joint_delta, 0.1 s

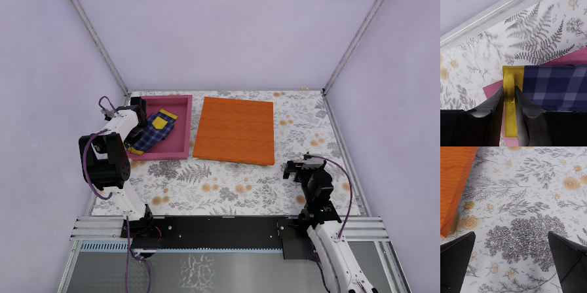R joints 3 17 0 1 3 -1, 243 -302 89, 96 0 -27, 1 -100 4, 90. L joints 5 106 78 -53 -44 -52, 336 438 91, 4 71 -70, 88 -35 -31, 12. Camera -116 14 846, 51 1 -86, 1 -100 -1

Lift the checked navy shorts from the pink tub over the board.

L499497505496504503488
